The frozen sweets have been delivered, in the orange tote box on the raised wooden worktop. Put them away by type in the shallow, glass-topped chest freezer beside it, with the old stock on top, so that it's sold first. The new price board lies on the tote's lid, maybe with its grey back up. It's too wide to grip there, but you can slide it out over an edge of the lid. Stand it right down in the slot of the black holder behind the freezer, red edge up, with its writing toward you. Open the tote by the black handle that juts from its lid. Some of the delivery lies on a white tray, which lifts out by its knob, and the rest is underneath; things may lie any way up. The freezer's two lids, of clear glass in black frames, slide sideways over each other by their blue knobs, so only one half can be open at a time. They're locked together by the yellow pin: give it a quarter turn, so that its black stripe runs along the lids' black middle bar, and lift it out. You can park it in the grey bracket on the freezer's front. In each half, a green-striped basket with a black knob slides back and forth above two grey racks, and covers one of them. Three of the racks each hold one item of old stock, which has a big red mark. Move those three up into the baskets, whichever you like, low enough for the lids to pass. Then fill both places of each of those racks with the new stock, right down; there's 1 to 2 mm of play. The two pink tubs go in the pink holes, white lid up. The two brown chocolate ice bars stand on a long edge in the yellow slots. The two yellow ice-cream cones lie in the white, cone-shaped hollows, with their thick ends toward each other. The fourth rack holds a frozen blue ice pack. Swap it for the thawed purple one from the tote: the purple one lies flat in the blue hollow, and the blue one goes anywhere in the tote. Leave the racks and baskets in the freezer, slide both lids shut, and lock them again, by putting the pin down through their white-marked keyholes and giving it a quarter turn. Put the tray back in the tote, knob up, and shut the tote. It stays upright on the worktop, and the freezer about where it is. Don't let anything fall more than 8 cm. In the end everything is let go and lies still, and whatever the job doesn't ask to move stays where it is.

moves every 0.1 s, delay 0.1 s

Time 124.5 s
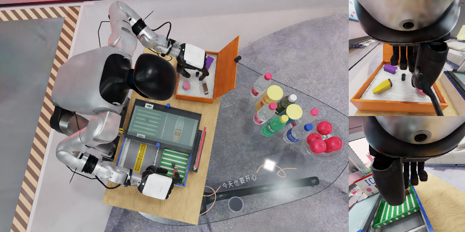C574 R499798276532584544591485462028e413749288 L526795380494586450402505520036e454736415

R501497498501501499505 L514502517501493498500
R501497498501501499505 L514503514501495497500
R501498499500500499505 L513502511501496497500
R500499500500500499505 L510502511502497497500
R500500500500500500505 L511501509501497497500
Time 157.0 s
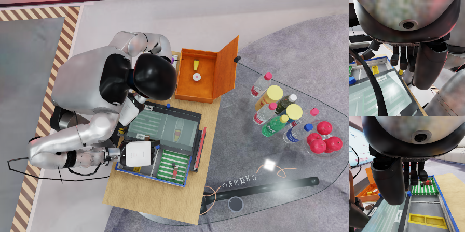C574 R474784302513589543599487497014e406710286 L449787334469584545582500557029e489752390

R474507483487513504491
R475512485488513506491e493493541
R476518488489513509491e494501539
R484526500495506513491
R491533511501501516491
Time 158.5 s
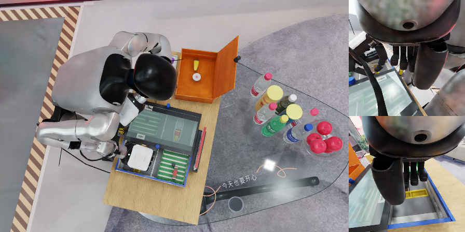C574 R469806300491593535596518477014e403733301 L449787334469584545582500557029e489752390

R494508506501498505491
R494508507500498506491
R493509508501498506491
R493506507500497505491
R492503504500497504491
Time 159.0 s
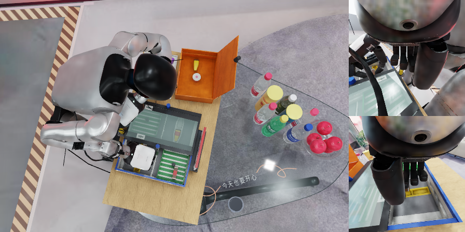C574 R470809301487592537595523478014e404736301 L449787334469584545582500557029e489752390

R492501503499498503491
R493500503e498496505
R494500503
R494500503499497502491
R496500503
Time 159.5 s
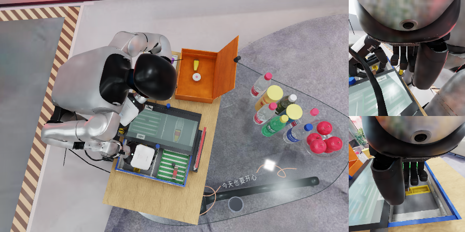C574 R469810301484592536595524479014e404737301 L449787334469584545582500557029e489752390

R498499503
R499499502
hold
hold
hold
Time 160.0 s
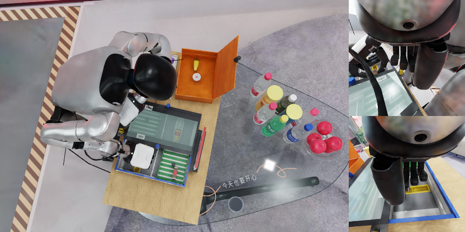C574 R468810302483592536595525480014e404737300 L449787334469584545582500557029e489752390

R498501500503501503491
R496502499507501507491
R499504499506501505491
R500505499503501502491
R499507499
R499508499
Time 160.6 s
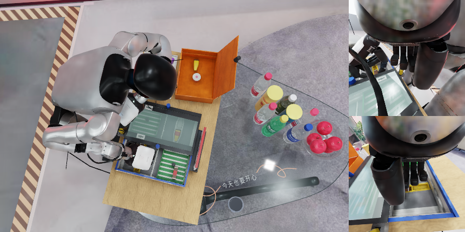C574 R467811302478589540593532481014e405739298 L449787334469584545582500557029e489752390

R502505498
R502503496
R503501495
R503501494
R503501494
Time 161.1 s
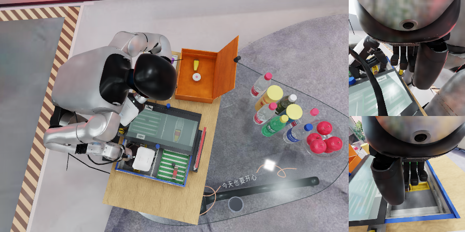C574 R468812301478589540593531481014e405740297 L449787334469584545582500557029e489752390

R502502494
R501502496499501499491
R501503497497501497491e499500510
R500503497496500496491e497498513
R500503498495499496491
